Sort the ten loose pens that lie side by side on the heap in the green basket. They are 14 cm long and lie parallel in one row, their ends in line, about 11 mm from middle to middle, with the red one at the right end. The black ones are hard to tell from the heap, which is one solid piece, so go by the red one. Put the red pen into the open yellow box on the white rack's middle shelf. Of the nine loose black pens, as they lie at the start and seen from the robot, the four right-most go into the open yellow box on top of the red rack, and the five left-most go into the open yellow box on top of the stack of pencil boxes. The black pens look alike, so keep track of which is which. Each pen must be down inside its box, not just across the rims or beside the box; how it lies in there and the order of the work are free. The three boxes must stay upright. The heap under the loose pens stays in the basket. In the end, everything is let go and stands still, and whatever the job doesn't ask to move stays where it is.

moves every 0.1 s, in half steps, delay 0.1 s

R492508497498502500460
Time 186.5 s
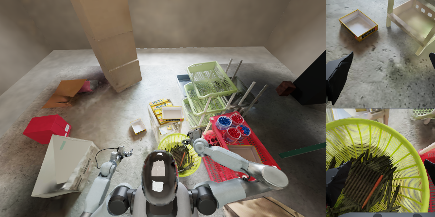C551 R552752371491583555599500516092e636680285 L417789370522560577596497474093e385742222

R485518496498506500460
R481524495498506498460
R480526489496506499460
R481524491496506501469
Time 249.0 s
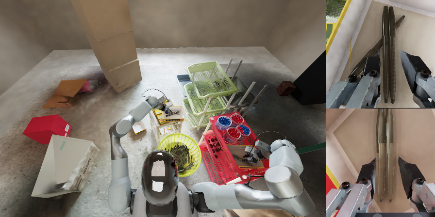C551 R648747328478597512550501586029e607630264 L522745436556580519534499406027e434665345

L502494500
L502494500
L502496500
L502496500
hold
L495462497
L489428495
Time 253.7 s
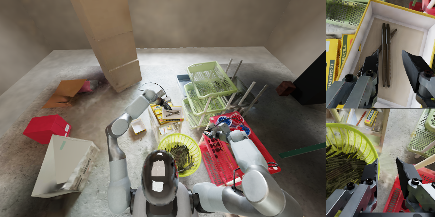C551 R576724374465574558583495556024e582616258 L519727435556580519534499406029e432658341

R412596466478530519500e514504530
R426590450476526513500e514504526
R442580443477520509500e511504523
R459560449481514507500e508504517
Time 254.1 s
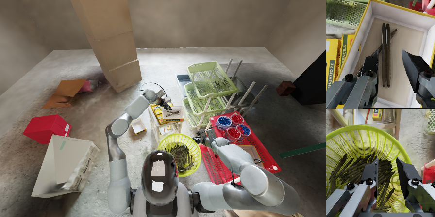C551 R560741368468578554593513536023e585616264 L519727435556580519534499406029e432658341

R475536465486508504500e506502511
R490514485e503502504
R497504496
hold
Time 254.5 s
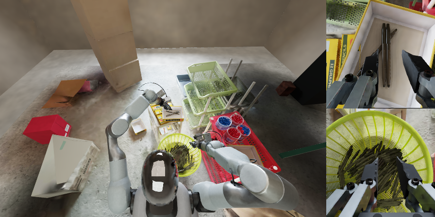C551 R555748362469581550594517530023e586617266 L519727435556580519534499406029e432658341

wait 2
R500504502e503502506
R495512507500498498500e505502520
R488524516499498494500e509506539
R483536523499496492500e514510557
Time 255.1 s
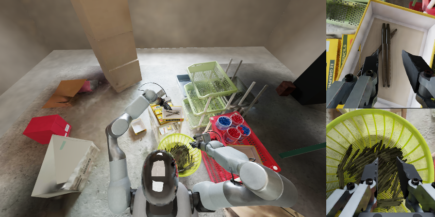C551 R555750362470582549594516530023e587618270 L519727435556580519534499406029e432658341

R473544526499496492500e516516574
R466554529501496490500e520524586
R454560529501496492500e524536598
R445566526499498494500e525548606
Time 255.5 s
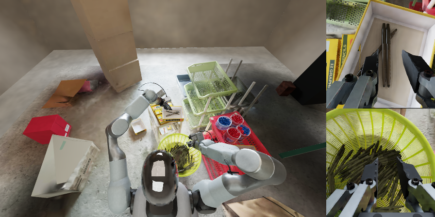C551 R550760368475584549594509532023e591622285 L519727435556580519534499406029e432658341

R439568527499500496500e527560609
R435568523498504500500e529574609
R434568517498510502500e531586605
R437564511498514502500e532598599
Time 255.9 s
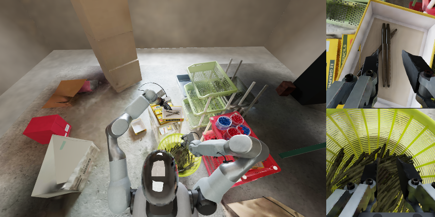C551 R539774373480585549596506529023e596635306 L519727435556580519534499406029e432658341

R441562500495518505500e532608586
R453558496493524505500e533614574
R466556489491530505500e531620562
R477552481489532506500e529620546
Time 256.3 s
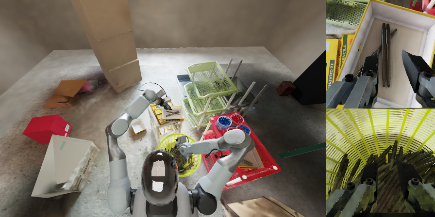C551 R529787373487586549599508513023e603657323 L519727435556580519534499406029e432658341

R490550473486534502500e527618533
R504548467484536500500e525614521
R511544462482536500500e525606509
R519540459482534500500e524594499
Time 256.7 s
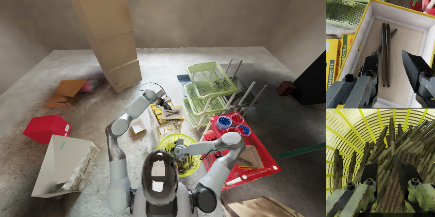C551 R529797366499591541599508487023e608680330 L519727435556580519534499406029e432658341

R521534459482530499500e519582493
R522528459482526499500e515568492
R517522465486522498500e513554490
R515516474490518497500e507540493
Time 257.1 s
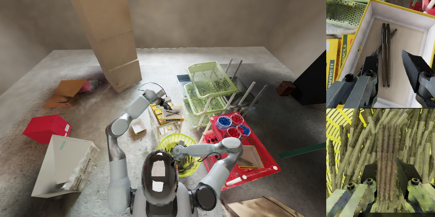C551 R534803357508596528594503466023e612696329 L519727435556580519534499406029e432658341

R506510485494510499500e505524495
R504504497e504508497
hold
hold
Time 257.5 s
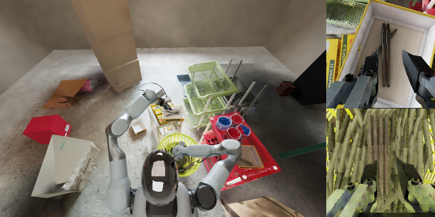C551 R536805354510597524592500460023e613701328 L519727435556580519534499406029e432658341

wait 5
R500508500
R500514498
R499518496
R497516494498498502500
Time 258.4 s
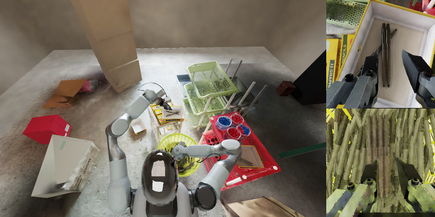C551 R536806355510597524592500460023e613701328 L519727435556580519534499406029e432658341

R497514496
R501514496e495496505
R499512496e493494507
R498510498
